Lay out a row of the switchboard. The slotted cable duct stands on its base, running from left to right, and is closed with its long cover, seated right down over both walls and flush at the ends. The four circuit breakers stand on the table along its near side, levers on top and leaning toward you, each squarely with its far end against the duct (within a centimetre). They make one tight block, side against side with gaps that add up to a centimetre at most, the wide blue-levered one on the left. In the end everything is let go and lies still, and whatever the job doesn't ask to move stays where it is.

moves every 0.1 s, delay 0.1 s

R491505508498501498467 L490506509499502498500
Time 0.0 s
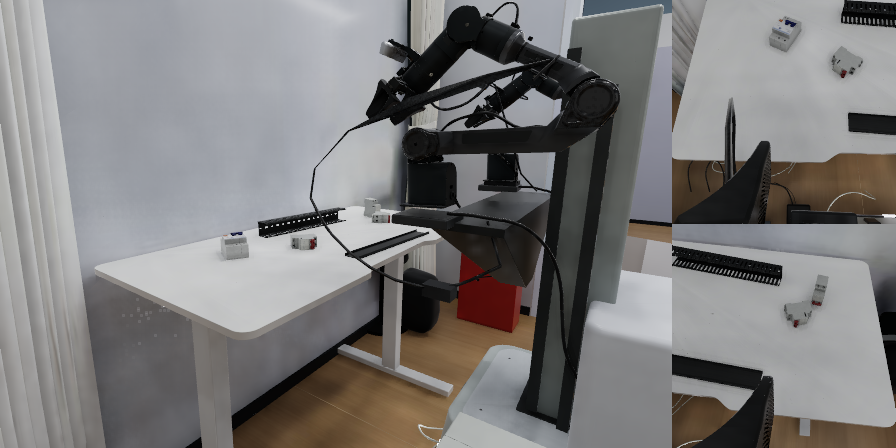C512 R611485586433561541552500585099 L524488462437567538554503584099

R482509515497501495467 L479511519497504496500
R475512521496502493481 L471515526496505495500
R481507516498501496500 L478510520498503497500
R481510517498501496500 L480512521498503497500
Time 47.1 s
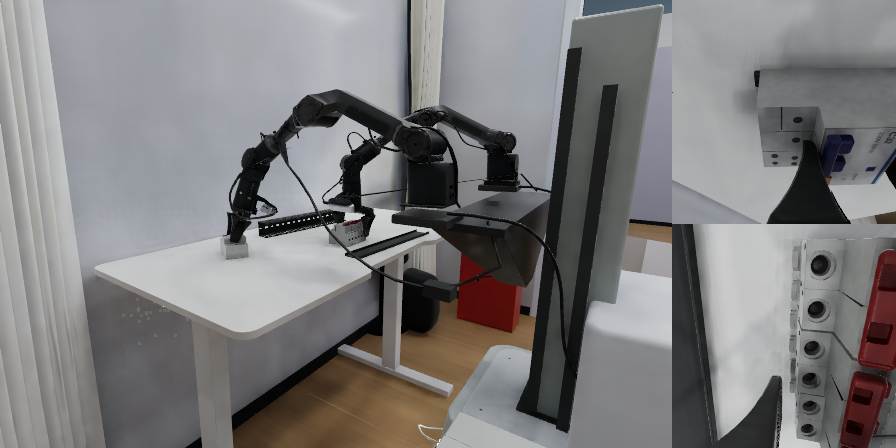C512 R510574554504600505423500564089 L427567512470594487545502411047

R501501504
R501501503
R500500502 L499487500
L499474500
L498476500508479504490
L498478501516456508490
L498482502523439511490
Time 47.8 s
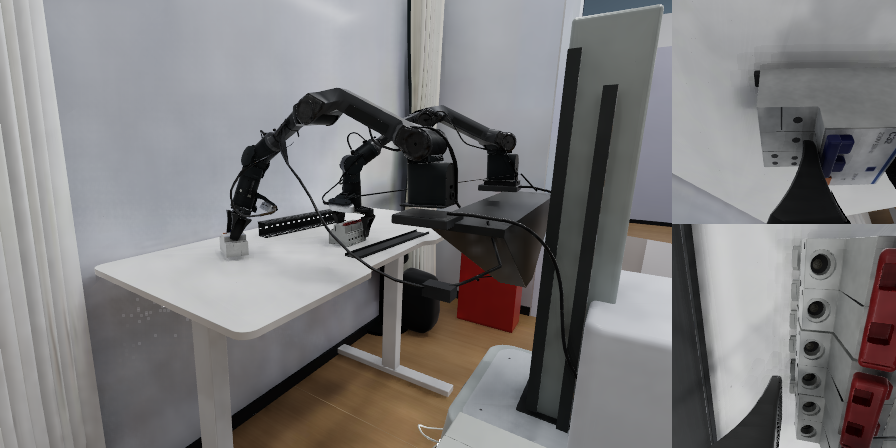C512 R510574555504600505423500564089 L427565512469594487553505415047

L499486502525433511490
L498487502525432511490
L497487503526432512490
L497486503526432512490
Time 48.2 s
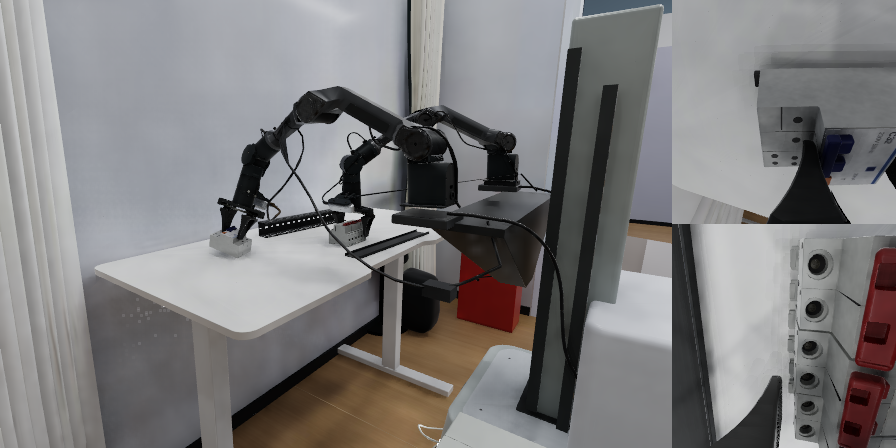C512 R510574555504600505423500564089 L428564513468594486593528475047

L498488503526431512490
L499490502525431511490
L500492502525431511490
L500492502526432511490
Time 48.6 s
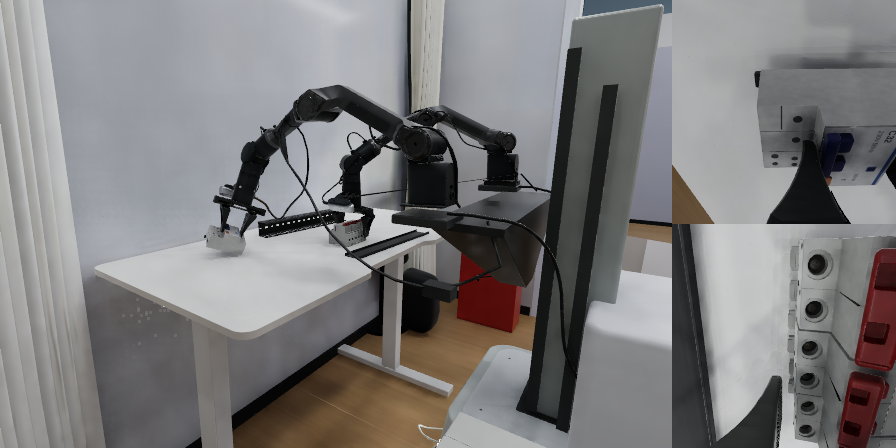C512 R510574555504600505423500564089 L427563514467593483577537552047

L500493504526432511490
L500493504526432511490
L499493505526432512490
L499493505526432512490
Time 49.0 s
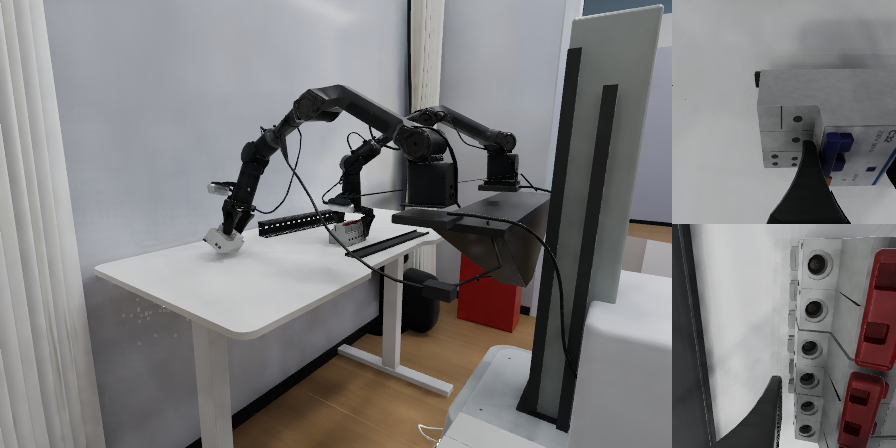C512 R510574555504600505423500564089 L426563514469593481512523596047

L499493505526432512490
R501492500 L499492505525433512490
R501484500 L499493505525433512490
R501479501 L513493509520455504490
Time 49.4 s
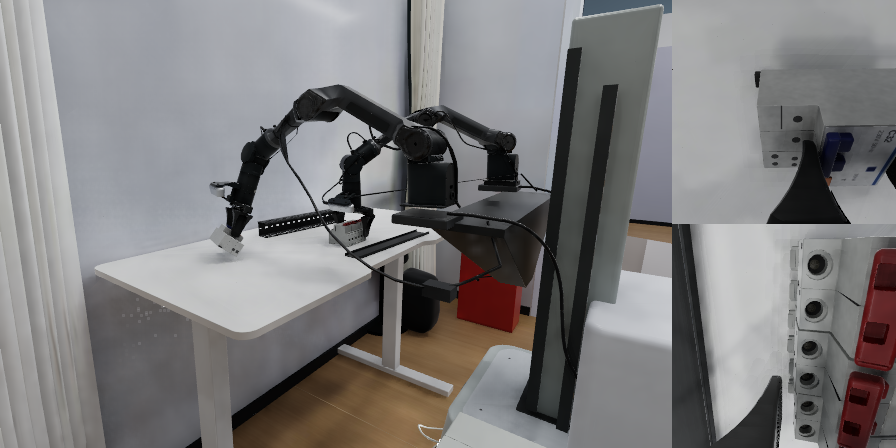C512 R510574555504600505423500564089 L425562513471594481439497579047

R502477501 L528494514515477498490
R503479501 L536494517511494494490
R504481501 L539491521511499493490
R504481501 L540491521511500493490
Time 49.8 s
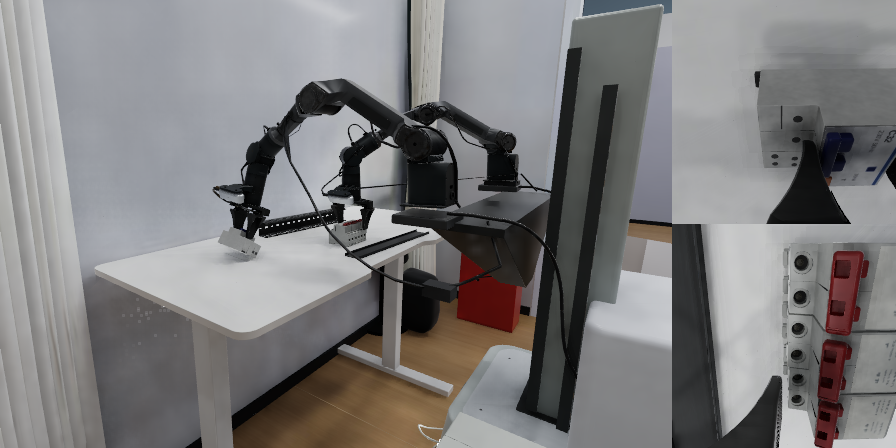C512 R509567555503600505423499564089 L434564514479597485419491557047

R504481501 L540491519510501493490
R506482500501501498500 L541492518510501493490
R508484500 L541491519510502493490
R510485500 L539490519511501493490
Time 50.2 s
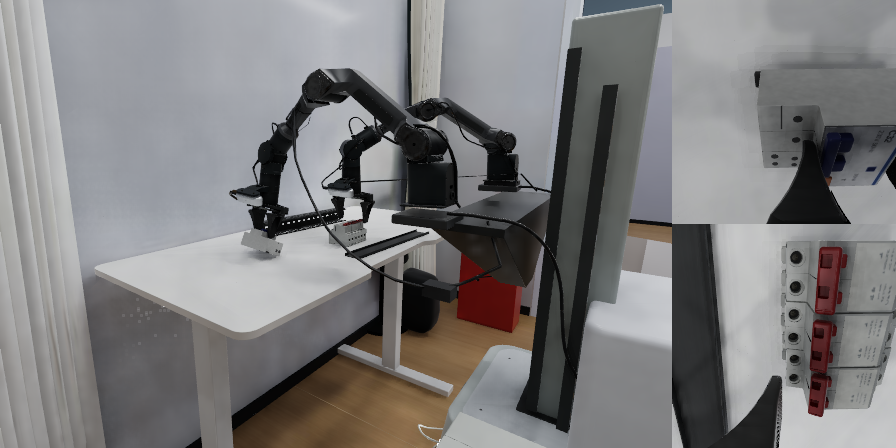C512 R510562555503600505423499564089 L448564517489599493417495556047

R515489501502501496500 L539490519511501493490
R520491500503501495500 L540490519511501493490
R523493500503501495500 L539491518510501493490
R526496499504500495500 L540491518510501492490
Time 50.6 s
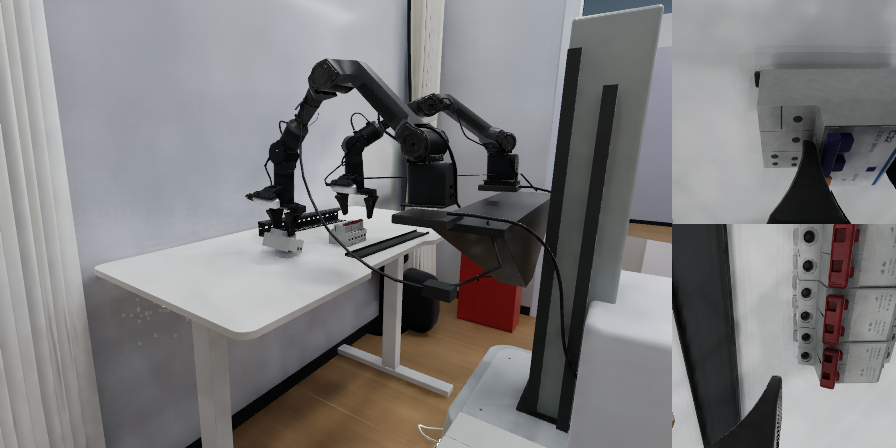C512 R514559556507600506425501566089 L462564521499600503417498556047

R528498499504500495500 L542492518510501492490
R528499499504501495500 L541491517510501492490
R528500500505501496500 L541492518510501492490
R528500500505501497500 L542492518511501492490
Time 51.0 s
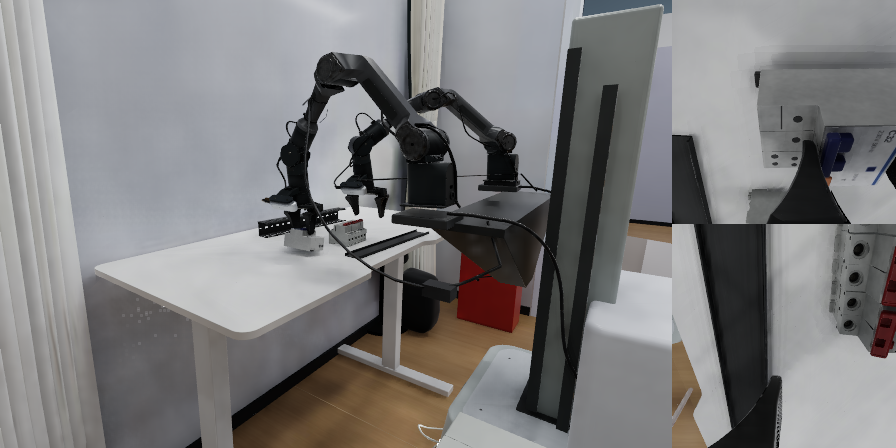C512 R524560556515598510426504567089 L476564524510599511418502557047

R526500500505500498500 L540492517510501493490
R530501500506500498500 L540495517510500493490
R535501500507500497500 L540498517509500493490
R526501500506500498500 L527497514507500495490
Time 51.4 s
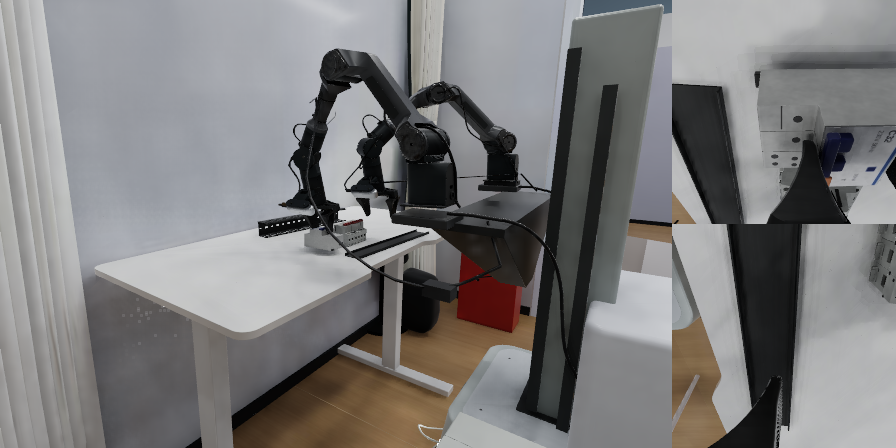C512 R533560556519597515427504568089 L489565528519596519419505558047

R524501500506500499500 L517498513505500498490
R523500500506500499500 L509501512503499499490
R525500500506500498500 L508504511
R517499500504500499500 L508503507
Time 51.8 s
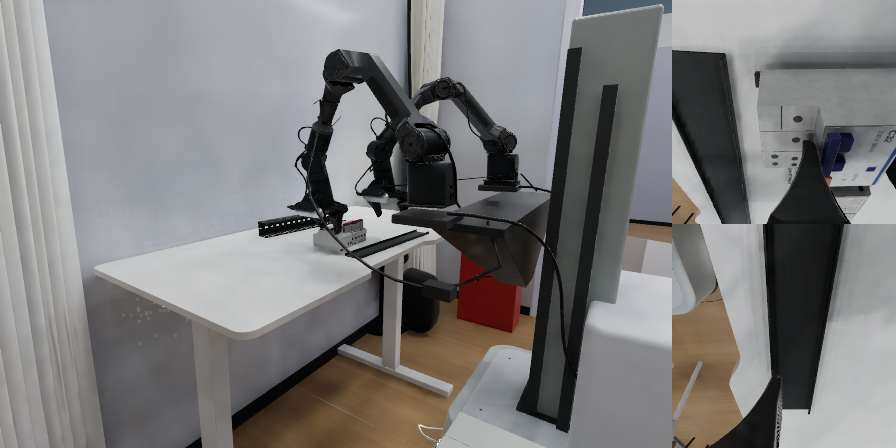C512 R542561557523595522428502569089 L494565531521595524419504558047

R514499501503500499500 L506502507
R513499501503499499500 L504500507
R513499501504499499500 L503500507
R513499500504499499500 L504501507
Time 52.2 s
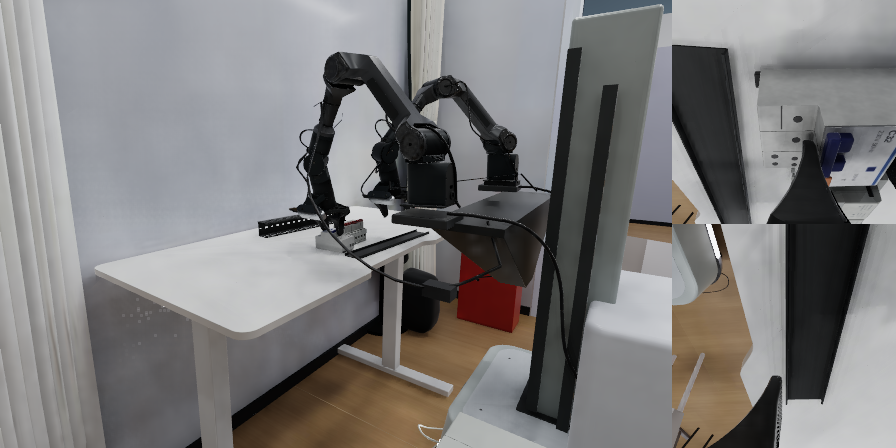C512 R547562557525594525428501570089 L495567532522595524419504558047

R511499500503499499500 L504501507
R511499500 L504502507
R510499501503499500500 L505502506
R510498501503499500500 L505503506
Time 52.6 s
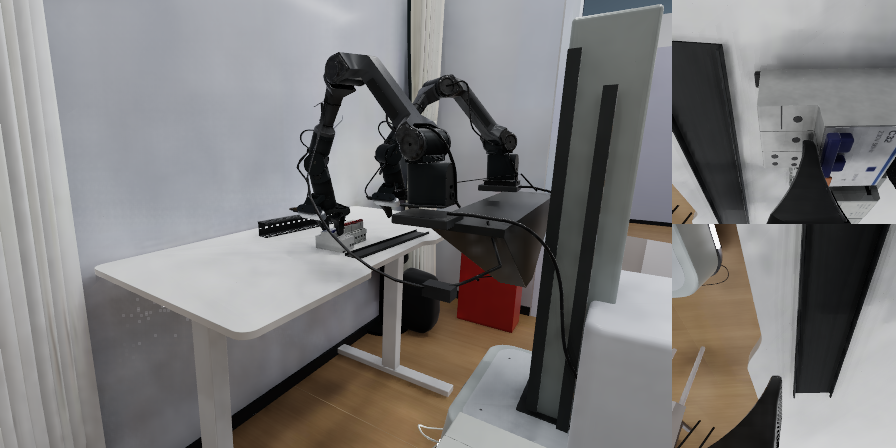C512 R550562557527592527429500570089 L496567533521595524419503558047

R507498500 L505503505
R504498500 L505502504
R502498500 L505502503
R502498500 L505502503
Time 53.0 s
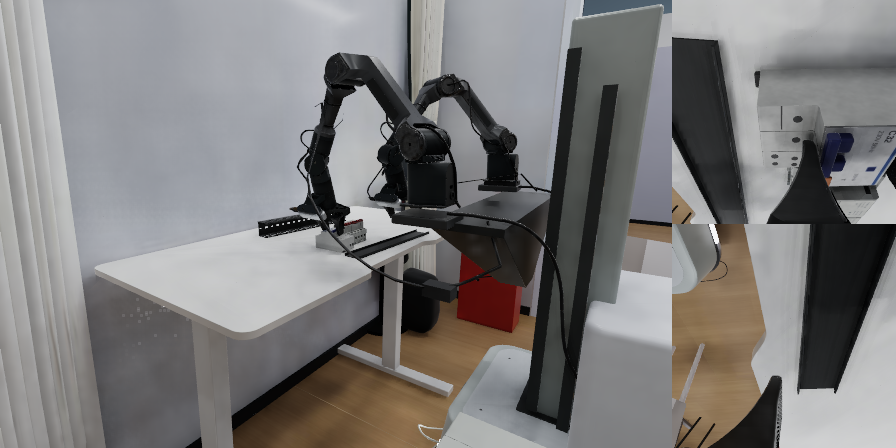C512 R552562557527592529429499570089 L496567533521595525419503558047

R502498500 L504502502
R502498500 L504502502
R501498500 L504502502
L504502501
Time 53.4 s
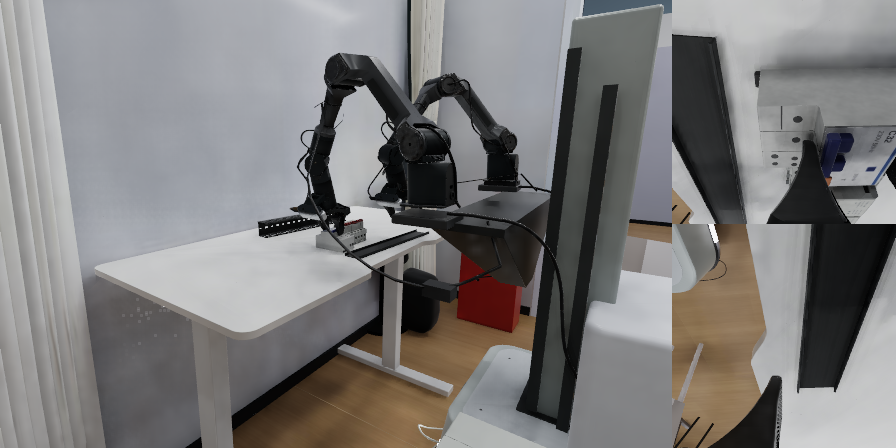C512 R552562557526592529428498570089 L496567534521595525418503558047

L504502500
L504502500
L503502500
L503502500500500499515
L503502500500500499515
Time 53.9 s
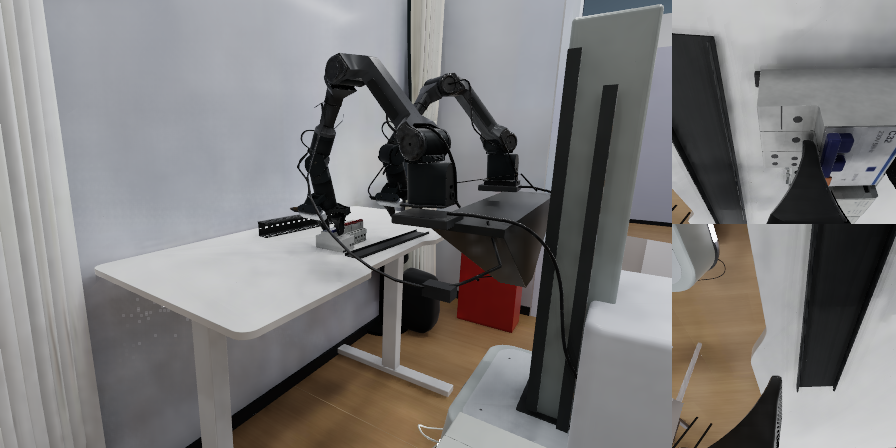C512 R552562557526592530428498569089 L496567534521594525419503558048

L503502500500500499512
hold
hold
L500501498
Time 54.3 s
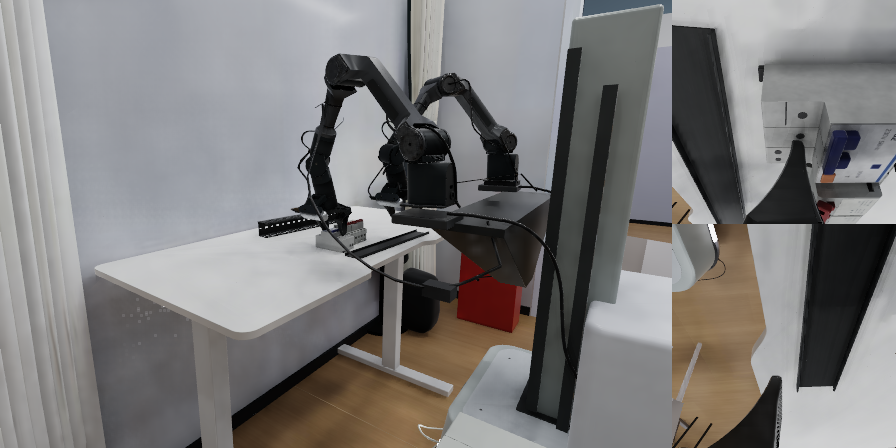C512 R552562557526592530428498569089 L496567535522594526418503558060

L499490498495501504500
L498479499491501507500
L491472510494500512500
L481466523499499516500
L475469535506498517500
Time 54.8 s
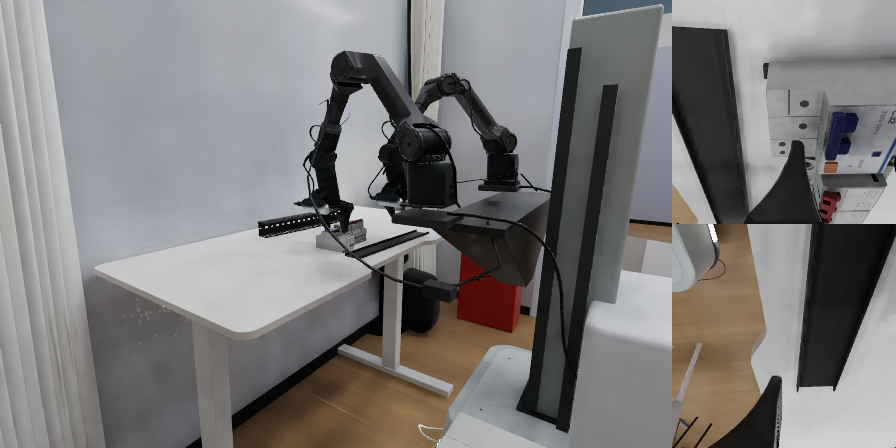C512 R552562557526592530428498569089 L497564535516597518420502559061

L472474541511498517500
L473479539512499515500
L473482541514499515500
L474486542514499516500
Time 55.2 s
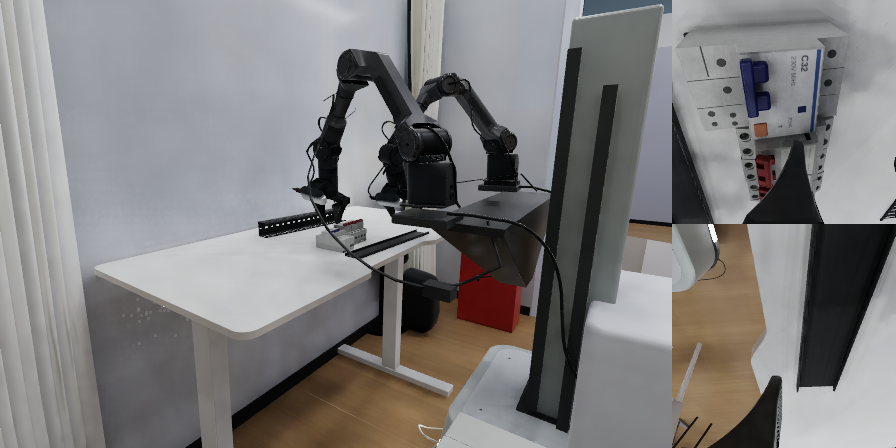C512 R552562557526592530428498569089 L492559547501597526420485559061

L478490536512499514500
L479493538513500514500
L478496541515501516500
L481495533513501513500
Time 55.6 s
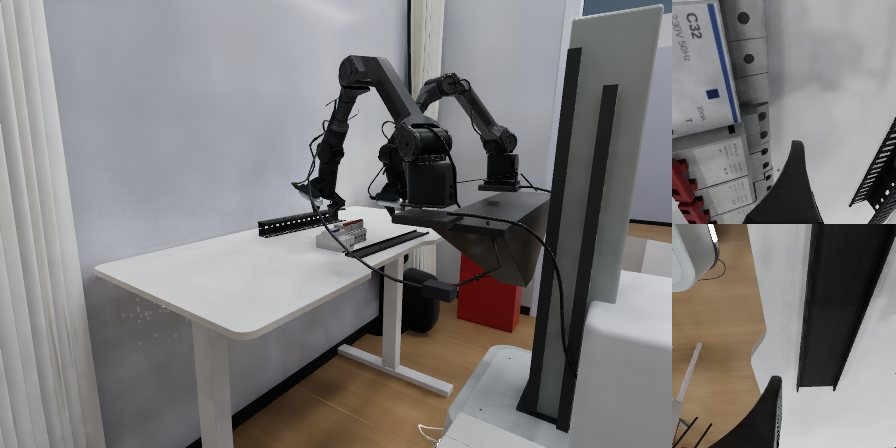C512 R552562557526592530428498569089 L487559558488592537424468556061

L481495533514501514500
L480495536515502516500
L480494539518504518500
L480493539518506519500
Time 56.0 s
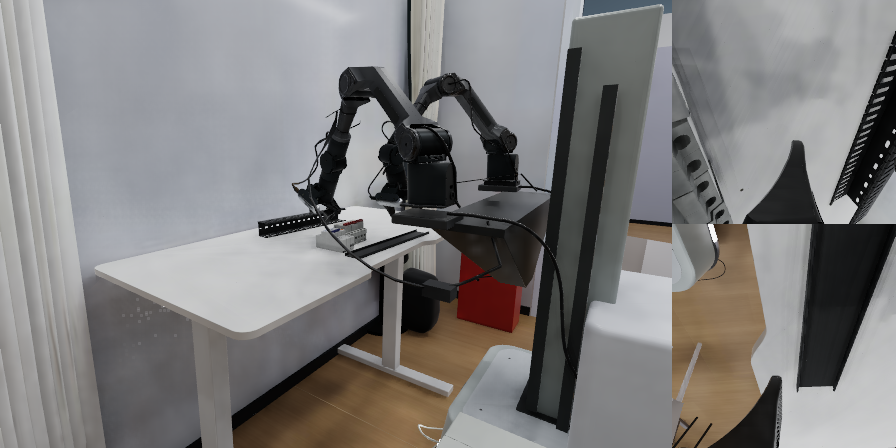C512 R552562557526592530428498569089 L483562568477584549431450553061

L481490538519507518500
L482487537519507518500
L486485528515505513500
L488484525514504512500
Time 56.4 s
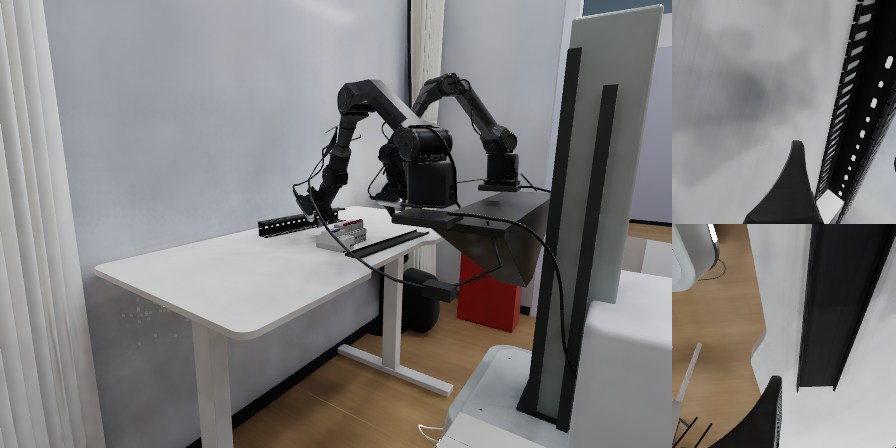C512 R552562557526592530428498569089 L479564578467570564445431547061

L488484524514504511500
L488485523514505511500
L490485519511504509500
L490484516510503508500
